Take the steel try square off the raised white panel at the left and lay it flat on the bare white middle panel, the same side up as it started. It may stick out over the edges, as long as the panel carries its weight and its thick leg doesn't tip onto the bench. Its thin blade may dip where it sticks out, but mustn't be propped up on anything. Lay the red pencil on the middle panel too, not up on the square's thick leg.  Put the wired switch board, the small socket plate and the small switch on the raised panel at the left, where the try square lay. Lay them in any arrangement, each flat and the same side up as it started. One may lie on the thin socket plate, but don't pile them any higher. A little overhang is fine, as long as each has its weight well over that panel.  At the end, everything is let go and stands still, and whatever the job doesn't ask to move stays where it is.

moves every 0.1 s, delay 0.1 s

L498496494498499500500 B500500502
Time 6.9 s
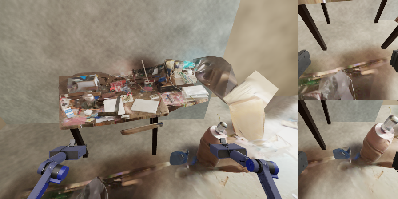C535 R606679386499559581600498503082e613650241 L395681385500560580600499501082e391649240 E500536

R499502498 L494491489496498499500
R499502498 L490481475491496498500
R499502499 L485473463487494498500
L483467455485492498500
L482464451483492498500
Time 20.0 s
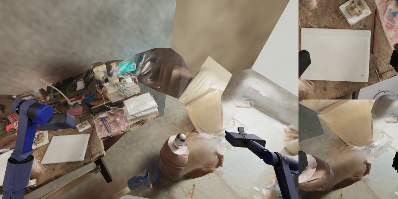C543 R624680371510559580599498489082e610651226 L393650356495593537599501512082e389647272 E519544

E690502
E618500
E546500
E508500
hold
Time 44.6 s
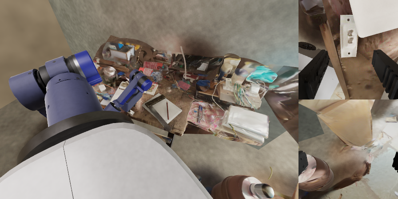C549 R689679221568559543554498416082e569650140 L472677384485598509554500584045e435650320 E560549

L501523497
L500521498
L500516499
L500511500
L500508499
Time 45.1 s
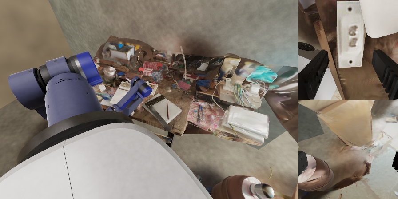C549 R689679221568559543554498416082e569650140 L472686384485598509554500584045e433650316 E560549

L500503500500500500460
L500501500500500500460
L500500500500500500468
L500500500500499500475
L500500500500499500475
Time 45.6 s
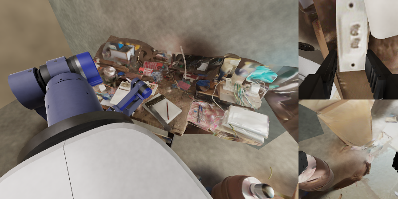C549 R689679221568559543554498416082e569650140 L472687384485598509554500584026e432650315 E560549

L500500500500500500475
L498498494
L496496488
L497483490
L498470494
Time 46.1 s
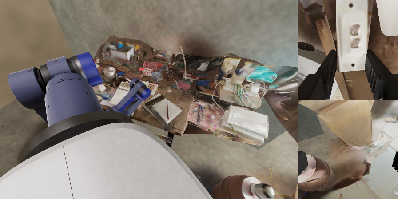C549 R689679221568559543554498416082e569650140 L471685380485598509553501585026e432650314 E560549

L500473498
L500480499
L500490500
L500497500
hold
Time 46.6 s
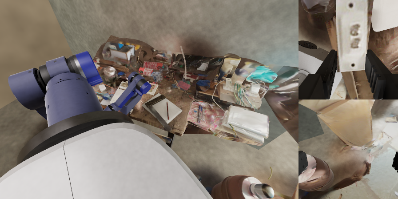C549 R689679221568559543554498416082e569650140 L471676380485598509553500585026e434650318 E560549

hold
L501496506500504500490
L501492511500507501490
L501487525501514501490
L502483538501520501490
L502486538502526501490
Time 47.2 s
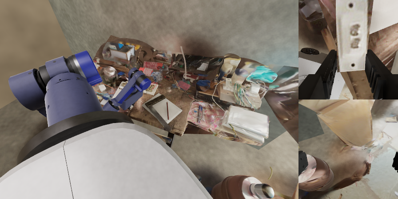C549 R689679221568559543554498416082e569650140 L471671389486598513570501572026e431648327 E560549

L502491534502531500490
L500496532502532501490
L501497533503532501490
L501498534502532501490e465479528
L500499535502532501490e466478527
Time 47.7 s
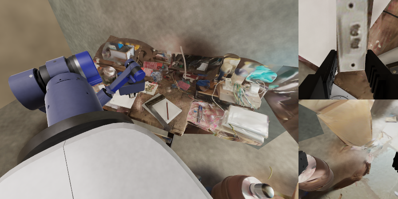C549 R689679221568559543554498416082e569650140 L472668407495597522598501519026e418641342 E560549

L500501532502532501490
L500502527502531500490
L500504524502523500490
L500506523501516500490
L500512516501508500490
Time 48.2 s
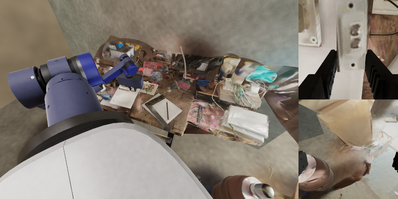C549 R689679221568559543554498416082e569650140 L473670421506597524595502469026e406633351 E560549

L500518510
L500515504
L500509500
L500504500500500500514
L500501500500500500513
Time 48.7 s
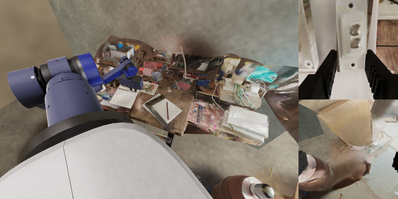C549 R689679221568559543554498416082e569650140 L472676423506597525595502468028e405632351 E560549

L500500500500500500509
hold
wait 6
L500494500
L500487500
L506481505500494500516
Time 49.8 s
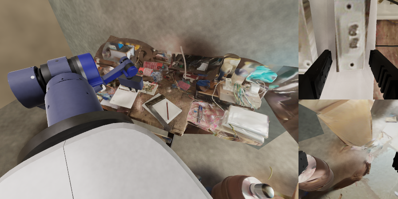C549 R689679221568559543554498416082e569650140 L473674423506597525595502468038e408633352 E560549

L512477511500487500516
L514483512502477500524
L512492511503469500517
L513497510502468501513
L515497511502468501506
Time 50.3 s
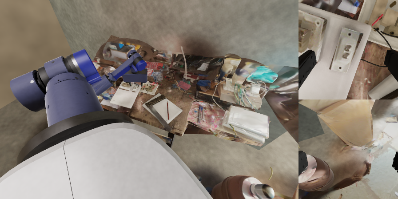C549 R689679221568559543554498416082e569650140 L478667429494596528599503513073e423636359 E560549

L517497513502467500500
L518498514502467500500
L517499513502468500500
L516499512502468500500
L515500511502467501500
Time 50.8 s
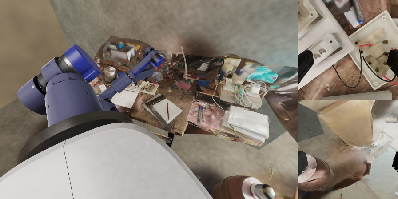C549 R689679221568559543554498416082e569650140 L485667436477595522572502569076e447637364 E560549

L515501510502467501500
L516503511502473500500
L517504512501478500500
L513507510500487500500
L510509508500494500500
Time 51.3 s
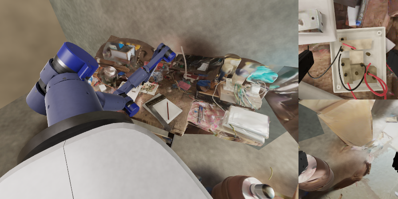C549 R689679221568559543554498416082e569650140 L492669441468594511534500594076e465633369 E560549

L505506504
L502501501
hold
hold
L498506503
L496512506
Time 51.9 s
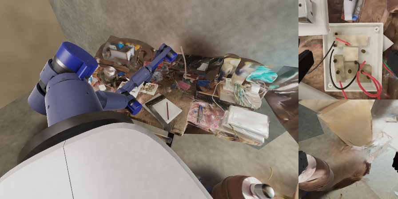C549 R689679221568559543554498416082e569650140 L493672443467594511532500595076e467633370 E560549

L494520508501499500500
L492526510
L491523507
L493519504
L495513501
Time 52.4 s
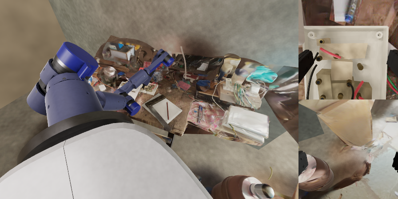C549 R689679221568559543554498416082e569650140 L490683446467594511532499595076e465633369 E560549

L497509500
L498504500500500500460
L499501500500500500460
L500500500500500500460
L500500501500500500460
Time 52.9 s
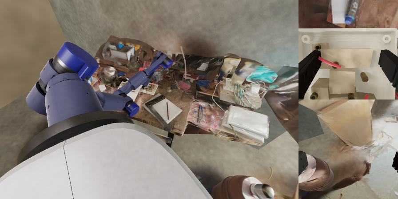C549 R689679221568559543554498416082e569650140 L489685447467594511532500595059e464634368 E560549

L500500500500500500460
L500500500500499500460
L504496499
L508491499
L515489499
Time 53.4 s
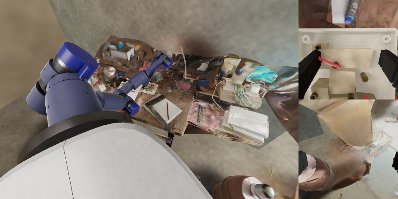C549 R689679221568559543554498416082e569650140 L490684447467594511530499595059e465633369 E560549

L521489499
L518480499
L511472499
L506475500
L504481500
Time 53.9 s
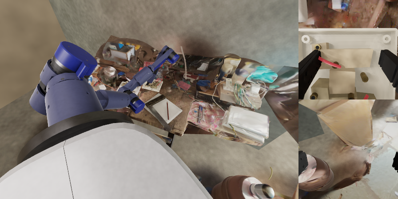C549 R689679221568559543554498416082e569650140 L497674446468594511530499595059e471630371 E560549

L501490500
L500496500
hold
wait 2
L497494498
L494488496
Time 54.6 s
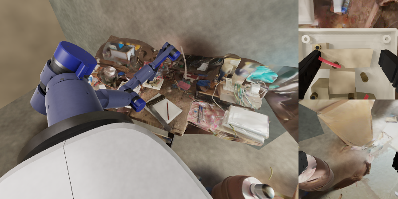C549 R689679221568559543554498416082e568650140 L498670446468594511531499595059e470631371 E560549

L479485486
L465484476501500500490
L454491469502500500490
L449498465
L446501464502499500490
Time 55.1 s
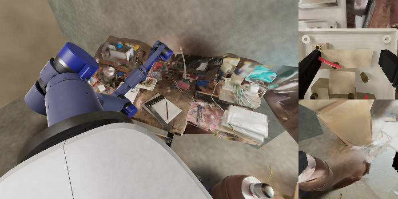C549 R689679221568559543554498416082e569650140 L480663433468594513531497595059e457637363 E560549

L446501464
L446503463502500500490
L447504464e459515459
L455510469501499500490e466511460
L464515475
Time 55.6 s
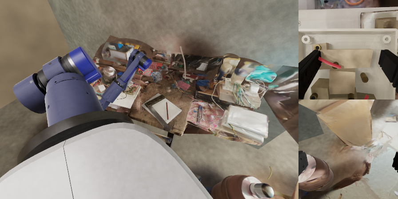C549 R689679221568559543554498416082e569650140 L453665415469594516530494595059e436645346 E560549

L479521485
L490525493
L497519497
L499511499
L500505500501500500515
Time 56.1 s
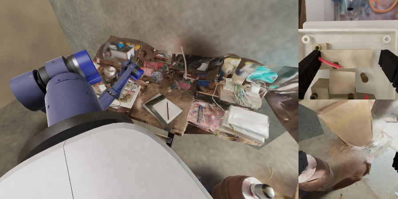C549 R689679221568559543554498416082e569650140 L448674411469594516530493595059e428647336 E560549

L500502500501500500515
L500501500500500500512
hold
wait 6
L501493499
L502485498
